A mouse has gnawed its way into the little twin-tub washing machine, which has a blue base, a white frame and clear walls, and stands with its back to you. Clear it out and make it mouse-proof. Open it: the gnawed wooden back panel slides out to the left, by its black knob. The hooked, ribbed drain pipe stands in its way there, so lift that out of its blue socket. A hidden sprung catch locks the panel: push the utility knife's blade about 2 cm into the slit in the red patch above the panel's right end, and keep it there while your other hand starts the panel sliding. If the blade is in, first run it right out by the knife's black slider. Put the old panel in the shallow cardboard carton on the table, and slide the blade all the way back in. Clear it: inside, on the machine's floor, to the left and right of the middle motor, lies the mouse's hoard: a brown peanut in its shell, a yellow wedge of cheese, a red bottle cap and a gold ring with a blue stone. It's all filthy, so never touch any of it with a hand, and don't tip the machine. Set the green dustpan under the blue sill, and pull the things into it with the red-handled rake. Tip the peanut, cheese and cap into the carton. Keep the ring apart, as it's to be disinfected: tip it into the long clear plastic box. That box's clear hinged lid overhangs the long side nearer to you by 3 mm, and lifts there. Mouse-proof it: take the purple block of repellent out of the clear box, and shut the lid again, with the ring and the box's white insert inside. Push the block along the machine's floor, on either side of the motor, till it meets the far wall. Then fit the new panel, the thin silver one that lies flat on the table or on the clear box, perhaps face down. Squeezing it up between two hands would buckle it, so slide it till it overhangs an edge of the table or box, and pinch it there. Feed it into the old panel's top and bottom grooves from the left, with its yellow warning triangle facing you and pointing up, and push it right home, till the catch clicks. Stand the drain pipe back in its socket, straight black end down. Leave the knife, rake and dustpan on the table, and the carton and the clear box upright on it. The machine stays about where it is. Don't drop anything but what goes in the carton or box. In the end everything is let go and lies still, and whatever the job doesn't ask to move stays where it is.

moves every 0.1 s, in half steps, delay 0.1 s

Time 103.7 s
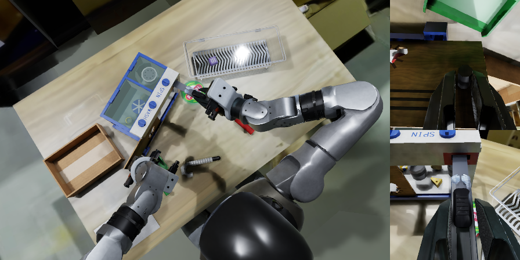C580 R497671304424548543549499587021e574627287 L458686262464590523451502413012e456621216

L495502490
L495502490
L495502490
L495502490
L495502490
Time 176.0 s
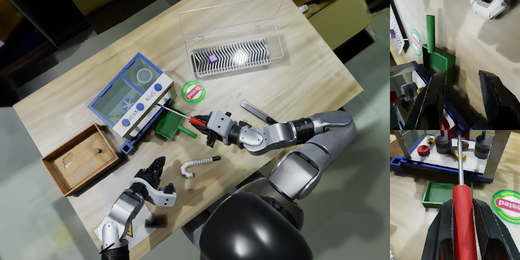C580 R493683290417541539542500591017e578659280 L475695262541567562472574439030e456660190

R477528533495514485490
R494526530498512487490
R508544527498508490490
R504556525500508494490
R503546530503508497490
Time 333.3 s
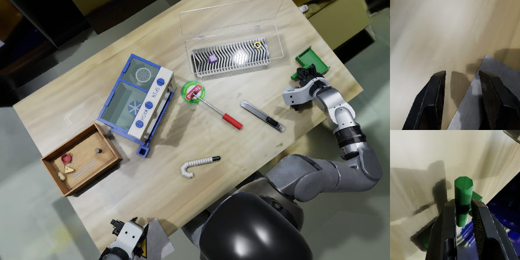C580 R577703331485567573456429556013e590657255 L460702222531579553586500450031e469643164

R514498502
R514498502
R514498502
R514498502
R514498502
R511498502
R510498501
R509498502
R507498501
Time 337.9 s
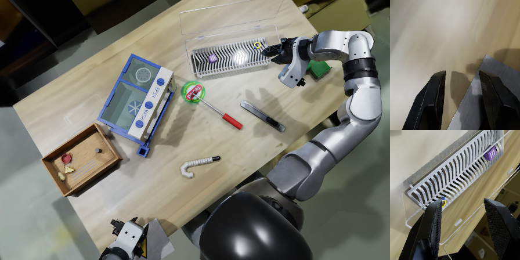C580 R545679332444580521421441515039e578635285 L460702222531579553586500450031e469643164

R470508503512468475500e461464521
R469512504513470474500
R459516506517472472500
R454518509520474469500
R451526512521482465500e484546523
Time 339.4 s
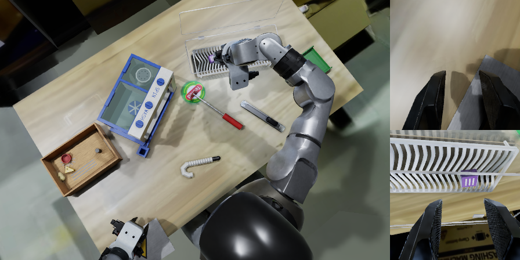C580 R516688337480591535406491468039e560643297 L460702222531579553586500450031e469643164

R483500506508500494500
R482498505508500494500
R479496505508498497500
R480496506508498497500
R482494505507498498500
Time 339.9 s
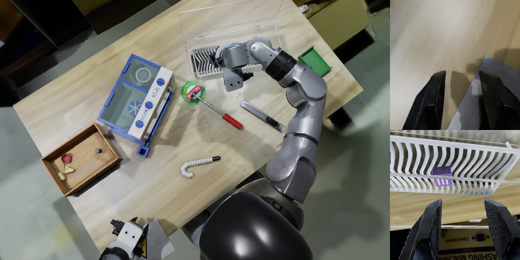C580 R514690337485591538405498468039e557645298 L460702222531579553586500450031e469643164

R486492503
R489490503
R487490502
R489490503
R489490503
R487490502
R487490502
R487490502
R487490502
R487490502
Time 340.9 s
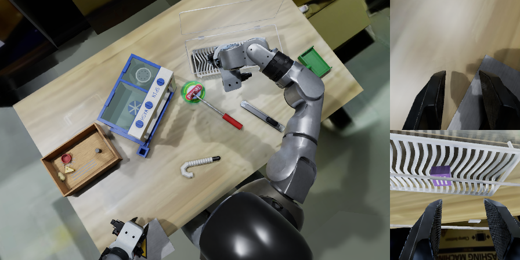C580 R513690338486591540405500468039e556646298 L460702222531579553586500450031e469643164

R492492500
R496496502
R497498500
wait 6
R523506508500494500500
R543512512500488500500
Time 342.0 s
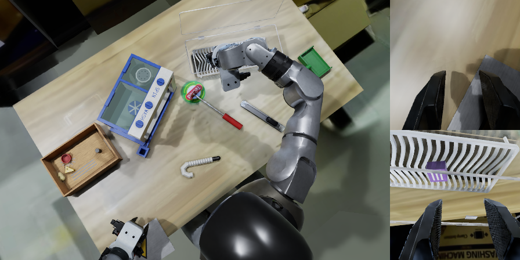C580 R513689338485590540406499467039e556646298 L460702222531579553586500450031e469643164

R546512512500488497500
R525518515500494500500
R512526514
R511532515
R509522508
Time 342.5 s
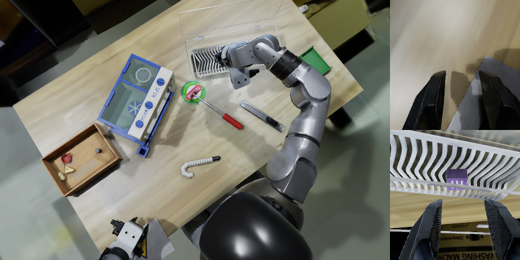C580 R518693340482590539408499460039e559645297 L460702222531579553586500450031e469643164

R509520508
R506520505
R506520505
R506518505
R506516505
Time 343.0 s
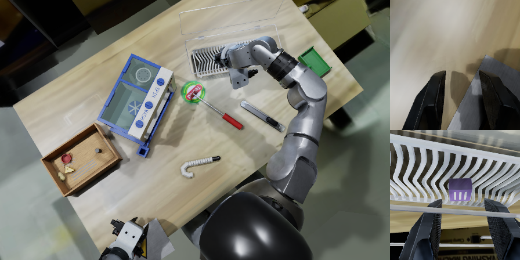C580 R518697341482590539408499461039e558647297 L460702222531579553586500450031e469643164

R503516506500500500500
R503514506
R504510504
R506508503
R506504503
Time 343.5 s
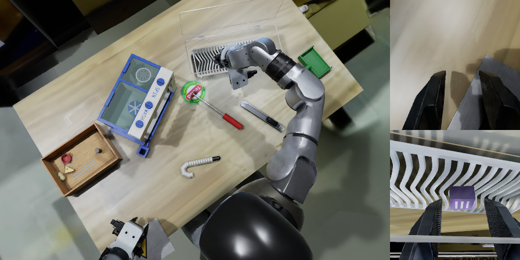C580 R518700342482590539408499460039e557648297 L460702222531579553586500450031e469643164

R507504501
R506504500
R506504500
R506504500
R506504500
R506504500
R506504500
R506504500
R504504501
R504502501
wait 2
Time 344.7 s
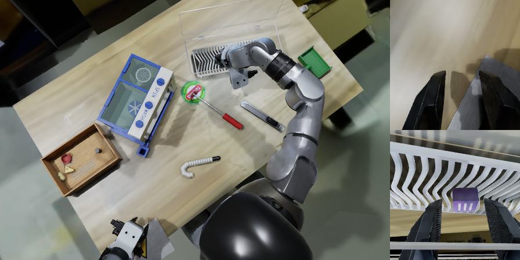C580 R519700342482590539408499461039e557648297 L460702222531579553586500450031e469643164

hold
R500500500500500500461
R500500500500500500461
R500500500500500500475
R500500500500500500480
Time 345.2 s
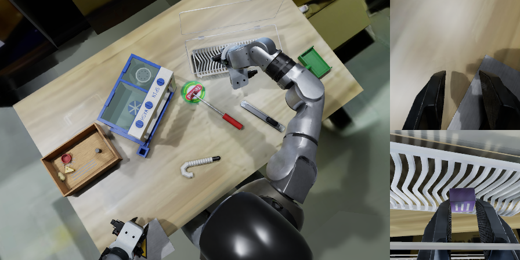C580 R518700342482590539408499461021e557648297 L460702222531579553586500450031e469643164

R500500500500500500480
R500500500500500500480
R500454500
R501406499
R478396474502488504490
R456416451502476510490
R441452434505466513490
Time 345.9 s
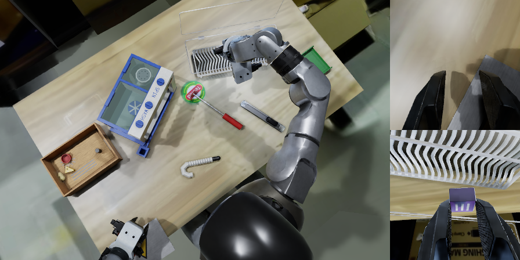C580 R518687342482589541409501458021e558643298 L460702222531579553586500450031e469643164

R436470433509464514490
R447482448508472512490
R446486450509472514490
R444494446510472512490
R445498447512474511490
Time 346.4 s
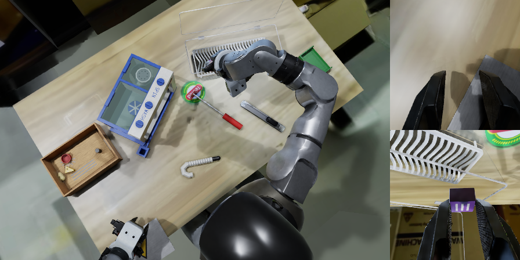C580 R507683329466586539421497439021e561642297 L460702222531579553586500450031e469643164

R443504447513476512490e496512502
R445512447513476512490e493516502
R444520440512474511490
R462514459509482508490
R463514460510482507490
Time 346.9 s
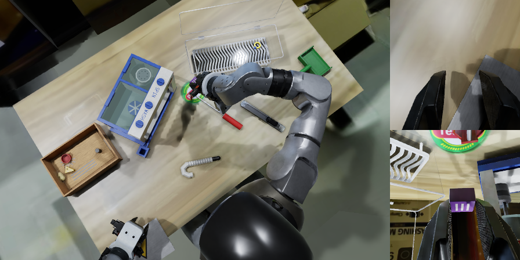C580 R495685317452579537435496424021e560647297 L460702222531579553586500450031e469643164

R458518454510480507490
R450520445510478509490
R463512460509484508490
R469508469509486508490
R471506473507486507490
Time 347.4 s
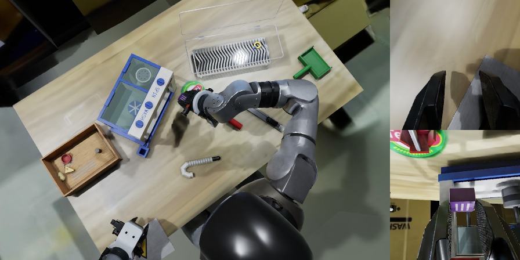C580 R486690307443575534446497416021e556654297 L460702222531579553586500450031e469643164

R471506473507486507490
R476506475506488505490
R481504480506490505490
R484502482504492504490
R484500485504494504490
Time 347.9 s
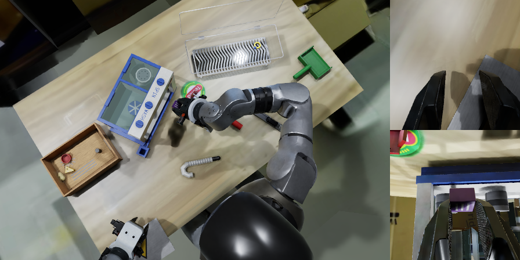C580 R482692303438572533452499412021e553657296 L460702222531579553586500450031e469643164

R487500485503494503490
R487498485502494504490
R487498485502494504490
R485498486503494506490
R490496491503496503490
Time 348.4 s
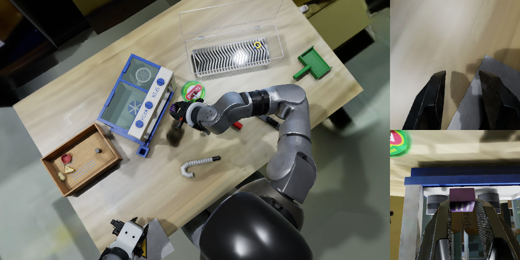C580 R480693301437571532455500411021e552659296 L460702222531579553586500450031e469643164

R493496493
R494496492
R495498493
R495496493
R495496493
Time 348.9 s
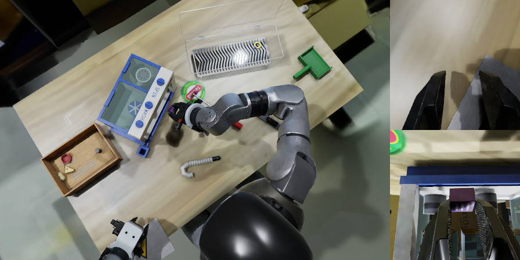C580 R479693300436570532456501410021e551659295 L460702222531579553586500450031e469643164

R495496493
R495496493
R495496493
R495496493
R497496494
R497498497
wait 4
R482502511499498501490
R468504517
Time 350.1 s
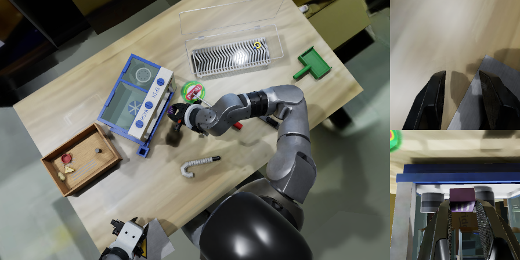C580 R478692300435570531457500410021e550659295 L460702222531579553586500450031e469643164

R468506523
R475508521
R480508519
R479508516
R484506515
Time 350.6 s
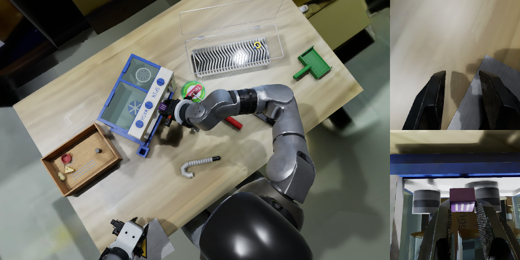C580 R472693303434569530458499409021e545660296 L460702222531579553586500450031e469643164

R486504512
R491502510500500500490
R492504509
R492506509
R490506507
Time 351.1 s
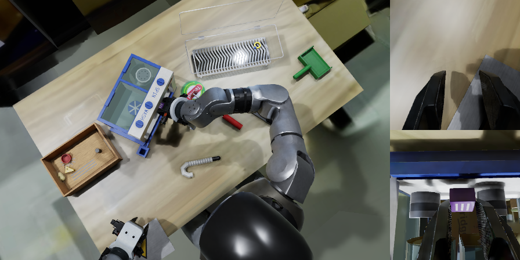C580 R469695304435570529458499409021e542660296 L460702222531579553586500450031e469643164

R490504507
R495500506
R497498506
R499496504
R499496504
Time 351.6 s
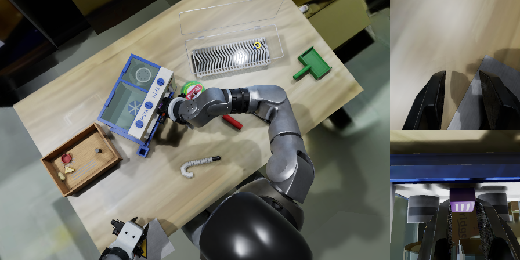C580 R468696305435570529458499409021e541660296 L460702222531579553586500450031e469643164

R499496504
R499496504
R499496504
R499498504
R499498504
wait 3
R499498501501500501514
R499500501501500501512
R500500500500500500509
hold
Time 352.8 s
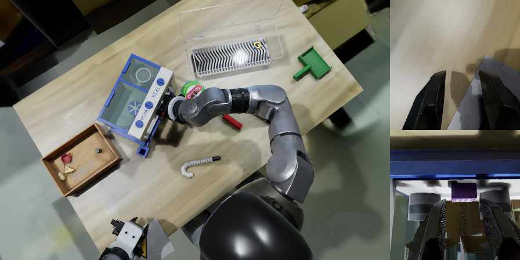C580 R468695305434569530458500409031e542660296 L460702222531579553586500450031e469643164

R529496489
R556490478497502500500
R571480465
R544480467496500504500
R534474493491512510500
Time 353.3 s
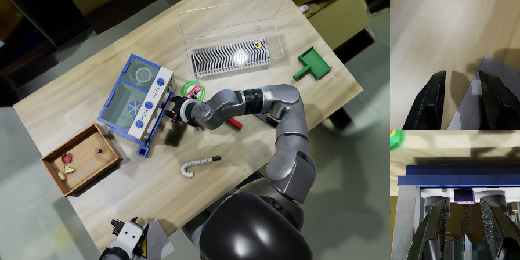C580 R477694303436570532456501410031e550659296 L460702222531579553586500450031e469643164

R533474517482526516500
R540472534478536518500
R531468537478536521500
R529468540480536522500
R530470541478536521500
